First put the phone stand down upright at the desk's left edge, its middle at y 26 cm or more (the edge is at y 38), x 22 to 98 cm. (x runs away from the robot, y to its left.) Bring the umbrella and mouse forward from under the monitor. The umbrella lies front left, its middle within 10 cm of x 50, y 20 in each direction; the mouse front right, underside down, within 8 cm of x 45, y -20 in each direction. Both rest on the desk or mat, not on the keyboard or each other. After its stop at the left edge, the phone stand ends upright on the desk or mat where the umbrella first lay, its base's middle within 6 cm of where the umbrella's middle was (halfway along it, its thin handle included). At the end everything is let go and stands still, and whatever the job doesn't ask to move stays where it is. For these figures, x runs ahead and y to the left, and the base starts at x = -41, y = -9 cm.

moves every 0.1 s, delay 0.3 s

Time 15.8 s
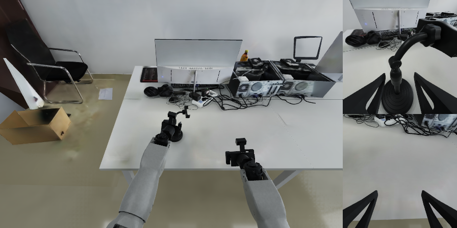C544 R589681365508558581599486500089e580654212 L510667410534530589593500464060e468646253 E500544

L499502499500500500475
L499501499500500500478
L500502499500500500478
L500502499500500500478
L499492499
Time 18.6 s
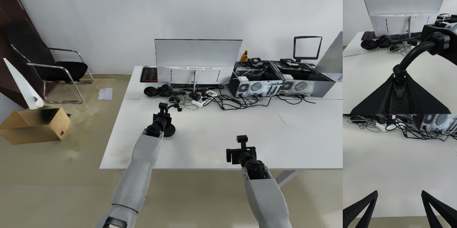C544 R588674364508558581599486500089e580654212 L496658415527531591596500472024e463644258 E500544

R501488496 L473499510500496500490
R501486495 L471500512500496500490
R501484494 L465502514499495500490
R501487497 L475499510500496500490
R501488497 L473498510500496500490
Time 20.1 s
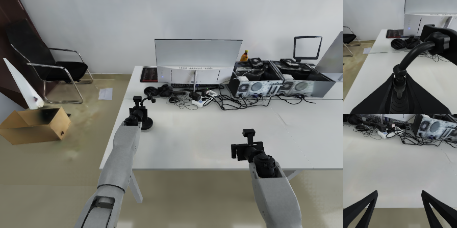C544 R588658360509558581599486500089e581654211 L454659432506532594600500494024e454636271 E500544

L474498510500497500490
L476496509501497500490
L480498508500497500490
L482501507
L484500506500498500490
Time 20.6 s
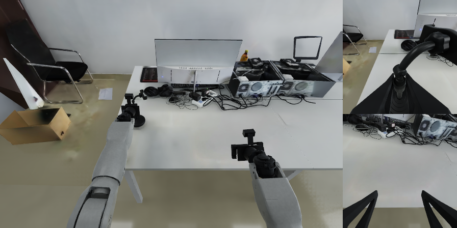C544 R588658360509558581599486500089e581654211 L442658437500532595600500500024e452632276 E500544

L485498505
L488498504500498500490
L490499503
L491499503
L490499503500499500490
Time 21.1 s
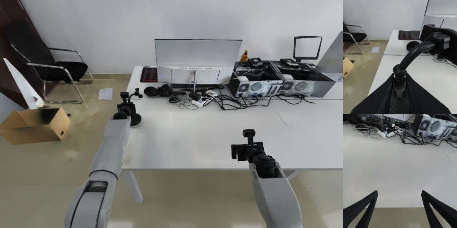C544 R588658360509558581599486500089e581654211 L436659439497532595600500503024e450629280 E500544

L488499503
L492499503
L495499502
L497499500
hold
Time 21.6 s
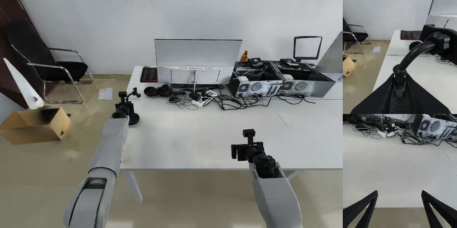C544 R588658360509558581599486500089e581654211 L433659440495532595600500505024e450628281 E500544

hold
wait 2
B505501500
B510502500
B515502500
B518503500
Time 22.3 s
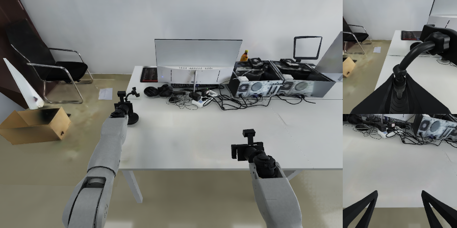C544 R588658360509558581599486500089e581654211 L432658441495532595600500505024e449627282 E500544

B520503500
B520503500
B520503500
B520503500
B520503500
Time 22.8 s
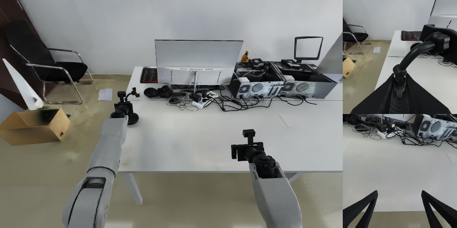C545 R587658362508558581599486500089e580653213 L430658442495532595600500505024e447627283 E500544

B520503500
B520503500
B520503500
B520503500
B520503500
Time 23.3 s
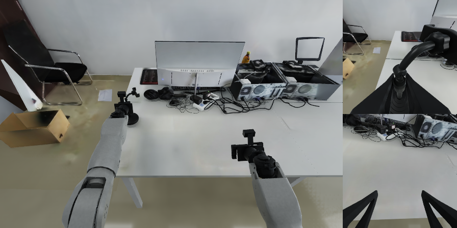C545 R587658359508558581599486500089e580654210 L430658439495532595600500505024e448627280 E500544

B520503500
B520503500
B520503500
B520503500
B520503500
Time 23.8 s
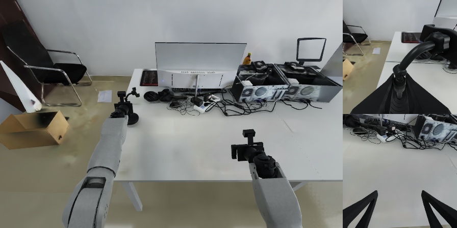C544 R584660355509558581599486499089e576656206 L428661436496532595600500504024e444630277 E500544

B520503500
B520503500
B520503500
B520503500
B520504500
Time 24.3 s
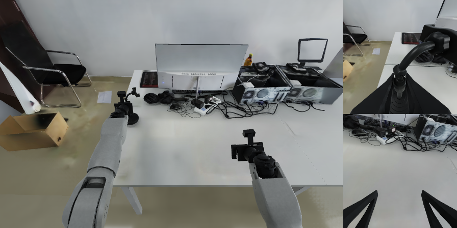C544 R588658358508558581599486500089e582654209 L432658438495532595600500505024e449627279 E500544

B520504500
B520504500
B520503500
B520503500
B520503500
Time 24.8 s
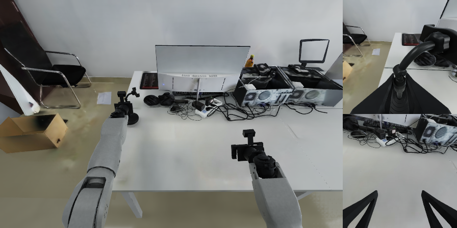C544 R589658358508558581599486500089e582654209 L432658438495532595600500505024e450627280 E500544

B520503500
B520503500
B520503500
B520503500
B520503500
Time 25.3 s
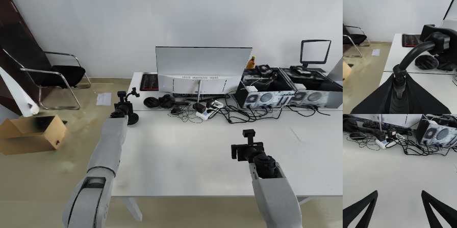C544 R589664361509558581599486500089e582660212 L432665442495532595600500505024e449634283 E500544

B520503500
B520503500
B520503500
B520503500
B520503500
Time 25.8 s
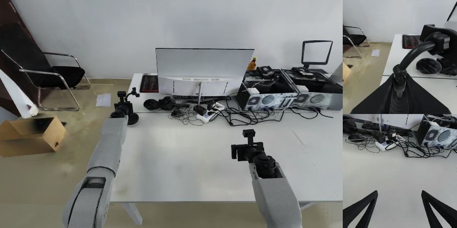C544 R585659359509558581599486499089e577655210 L429660441496532595600500504024e445629282 E500544

B520503500
B520503500
B520503500
B520503500
B520503500
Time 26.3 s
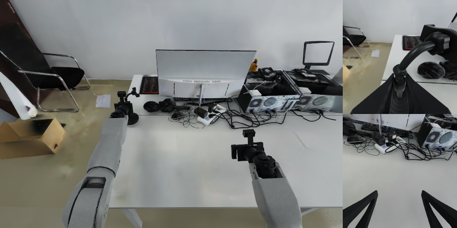C545 R585656362508558581599486500089e578652213 L428657442495532595600500505024e445626283 E500544

B520503500
B520504500
B520504500
B520504500
B520503500
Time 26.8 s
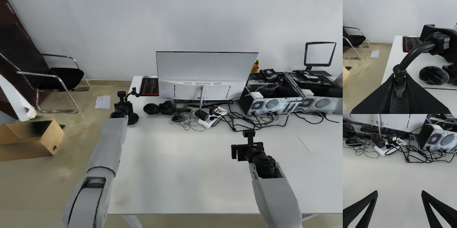C545 R584666354509558581599486499089e575662205 L428666436496532595600500504024e443635277 E500544

B520503500
B520503500
B520503500
B520503500
B520503500
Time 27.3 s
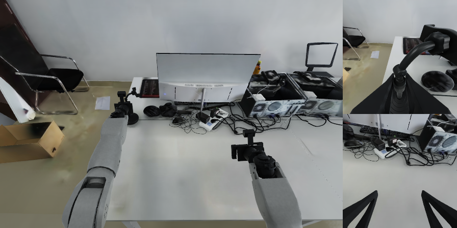C544 R587659364509558581599486500089e580655215 L430659445495532595600500505024e447628286 E500544

B520503500
B520503500
B520503500
B520503500
B520503500
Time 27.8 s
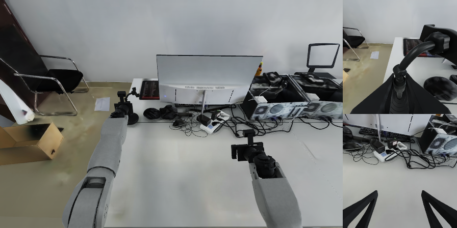C544 R586658359508558581599486500089e579654210 L429658439495532595600500505024e447627280 E500544

B520503500
B520503500
B520503500
B520503500
B520503500
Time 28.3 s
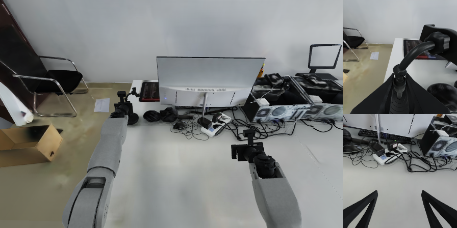C544 R584659361509558581599486500089e577655212 L428659442495532595600500505024e444628283 E500544

B520503500
B520503500
B520504500
B520504500
B520504500
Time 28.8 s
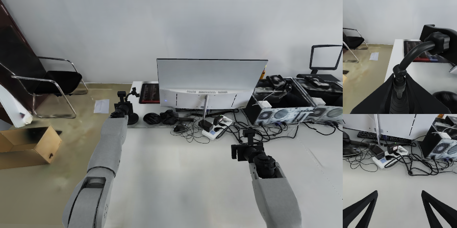C544 R590658363508558581599486500089e584654214 L434659443495532595600500505024e451627284 E500544

B520503500
B520503500
B520503500
B520503500
B520503500
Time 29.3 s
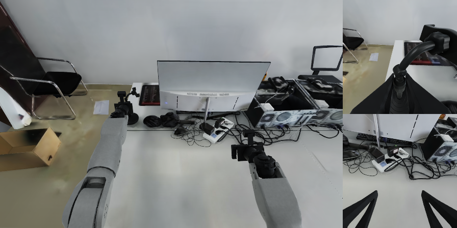C544 R583656358508558581599486500089e576652209 L426656437495532595600500505024e444625279 E500544

B520503500
B520503500
B520503500
B520503500
B520503500
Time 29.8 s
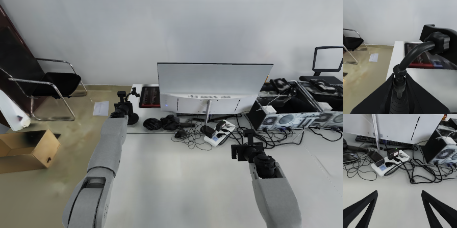C544 R586659362509558581599486500089e579655213 L429659442495532595600500505024e446628283 E500544

B520503500
B520503500
B520503500
B520503500
B520503500
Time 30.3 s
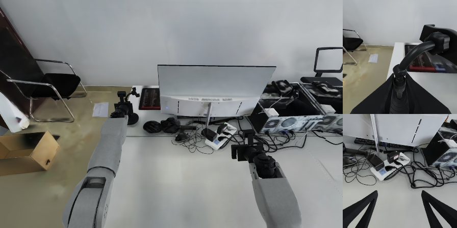C544 R585660360509558581599486500089e578655211 L429660441495532595600500505024e446629282 E500544

B515503500
B510502500
B505502500
hold
hold
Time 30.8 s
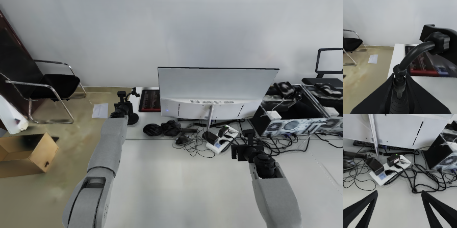C544 R587657356509558581599486500089e580653207 L431658436495532595600500505024e448627277 E500544

hold
L501507501500499500490
L502512502
L503514502
L504511501
L503506501
L502505501
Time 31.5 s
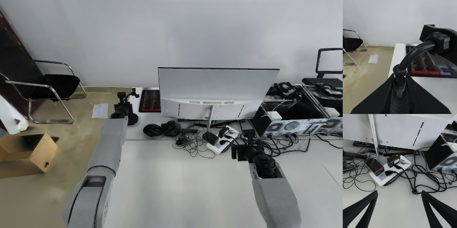C544 R589660358508558581599486500089e582656209 L431663439494532595600500506024e450628281 E500544

L501505501501499500490
L502508501
L503509501
L502507500
L501504500
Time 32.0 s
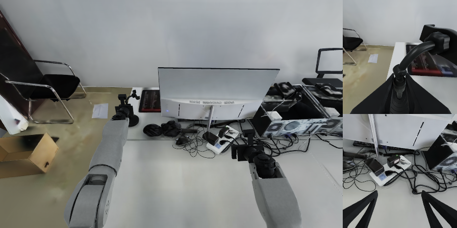C544 R589660358508558581599486500089e582656209 L432666439494532595600500507024e450628282 E500544

L501503499
L502503499
L502503499
L502503499
L502503499
L501503499
L501503499
L501503499
L501503499
L501503499
L501502500
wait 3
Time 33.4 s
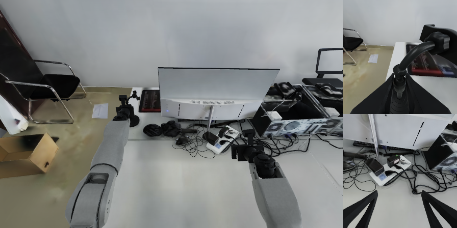C544 R589660358508558581599486500089e582656209 L432667440493531595600500507024e451627283 E500544

L500500500500500500526
L500500500500500500525
L500500500500500500522
L499500500500500500505
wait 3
L500497487500500500540
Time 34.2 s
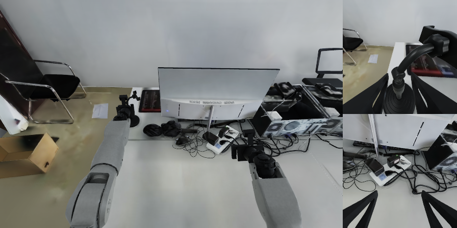C544 R589660358508558581599486500089e582656209 L433667440493531595600500507047e451627282 E500544

L500496485500500500540
L501497475500500500529
L497503476498499500510
L499499470498500501500
L501497466497502501500
L504491471498506503500
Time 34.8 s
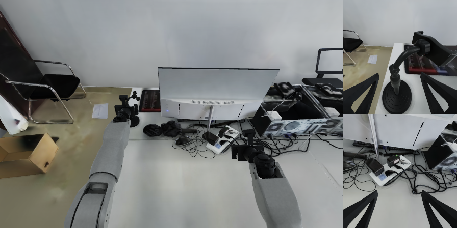C544 R589660358508558581599486500089e582656209 L435663433495530595600500506089e450634274 E500544

L505500476495508504500
L506505483492511507500
L510502489492514508500
L509498494492515508500
L506497495492514508500
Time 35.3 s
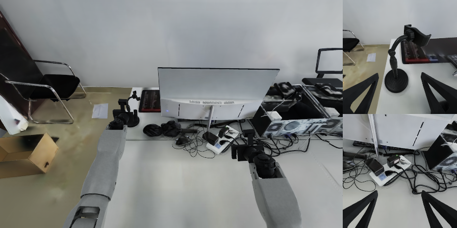C544 R589660358508558581599486500089e582656210 L439663420504538592600505494089e444640263 E500544

L505497496492514508500
L507497495492515508500
L507498495492515508500
L506498496492514509500
L506497496493514509500
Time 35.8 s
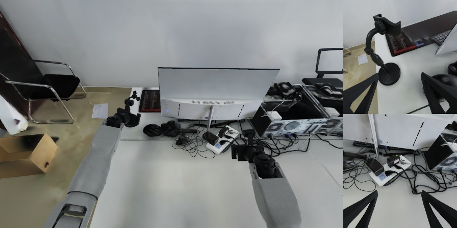C544 R589660358508558581599486500089e582656209 L447664417522552583593513467089e434637263 E500544

L506497496492514508500
L506498496492514508500
L505497497492514508500
L507496498493514508500
L507496498493514508500
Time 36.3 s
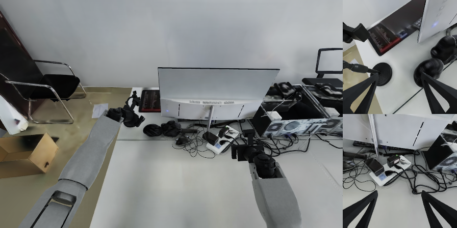C544 R589660358508558581599486500089e582656209 L455665413536568564576518437089e424628270 E500544

L508496498493515508500
L508496498492515508500
L508495499493514507500
L509494499493514507500
L511496498493514507500
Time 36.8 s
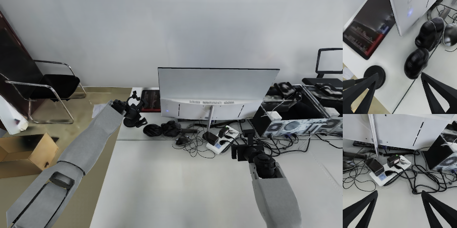C544 R589660358508558581599486500089e582656209 L461667409540581543555516418089e421620278 E500544

L513497498493515508500
L515496498493514506500
L513495499494511505500
L509496500496509504500
L505497501498505503500
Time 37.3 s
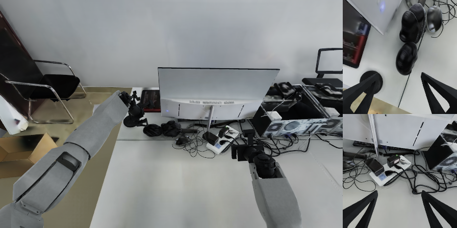C544 R589660358508558581599486500089e582656209 L466667405537591518527508404089e424610289 E500544

L505499500498504503500
L506500498496506503500
L507502497495508503500
L509500498496508503500
L507496501499505502500
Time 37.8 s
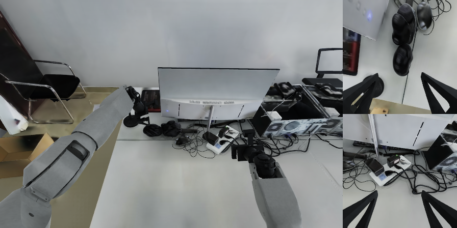C544 R589660358508558581599486500089e582656209 L469666405533594509516504401089e429605294 E500544

L504497502
hold
hold
L498502499
L498501500
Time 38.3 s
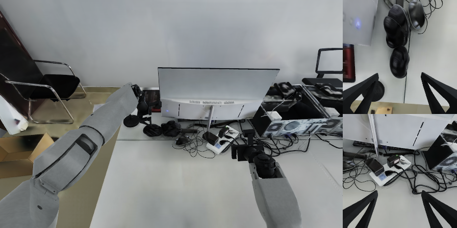C544 R589660358508558581599486500089e582656209 L472666405531595502507500400089e434603298 E500544

L499501500
L503516500499501500500
L507529501499503500500
L508525500
L513522499
L512523501
L511527502
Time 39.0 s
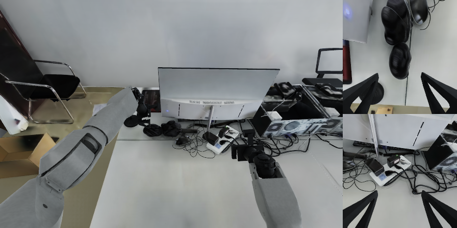C544 R589660358508558581599486500089e582656209 L471673405530595501506499400089e437603299 E500544

L513528501
L513524500
L513518501
L510514502
L509511503
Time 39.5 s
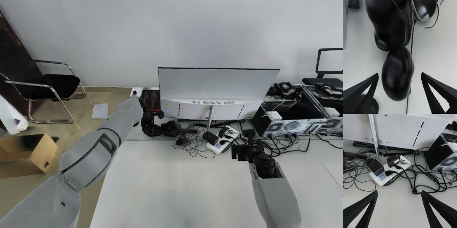C544 R589660358508558581599486500089e582656209 L475687404530595500505498400089e449604301 E500544

L508507502
L507501502500501500460
L505497503501501500460
L502496503501500500460
L502498502500500500460
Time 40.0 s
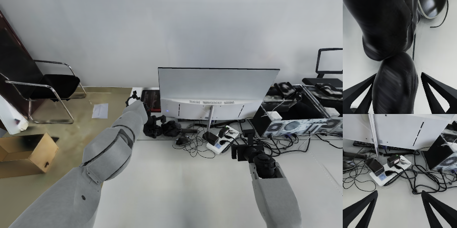C544 R589660358508558581599486500089e582656209 L478694404530595500504498400076e462601304 E500544

L501498502500500499460
L500497502500500500460
L502493502e478510494
L502488502e467515491
L500486500
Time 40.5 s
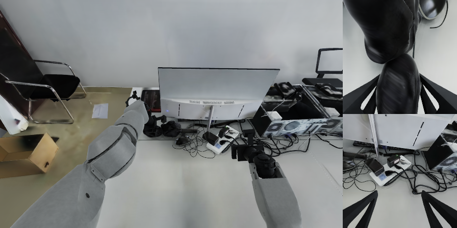C544 R589660358508558581599486500089e582656209 L478694404530595499504498400069e464600304 E500544

L493488500
L493494500
L499497500
L503497501
L504497501
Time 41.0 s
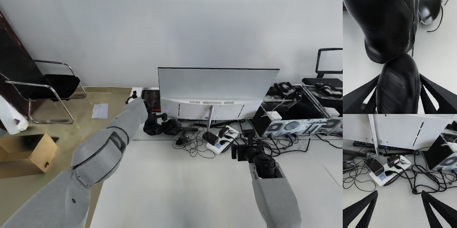C544 R589660358508558581599486500089e582656209 L478689405529596500504498400069e454603302 E500544

L503498501
L503498500
L503497501
L502497501
hold
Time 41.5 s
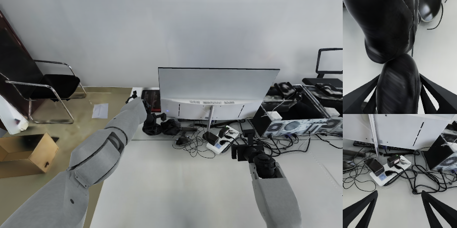C544 R589660358508558581599486500089e582656209 L477689404529596499504498400069e453604302 E500544

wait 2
R491500502498494497500 L499485498
R482499504495488494500 L497470495
R487498505496490494500 L494475496
R494494507498492493500 L483489486
R491497506497491493500 L479501471
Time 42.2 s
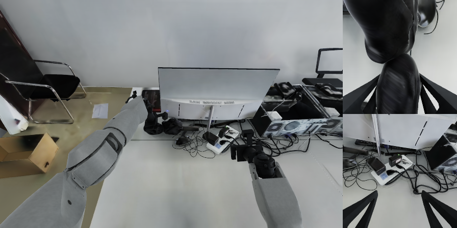C544 R584661358503561579598484509089e585655210 L481683403530595499502498400069e447605300 E500544

R485499504495490494500 L479504462
R488498505495491494500e471495511 L475509460e457511467
R479499505494490495500e469494513 L476507462e461508468
R476496505495490496500 L479501464
R488493505498495497500 L487497479
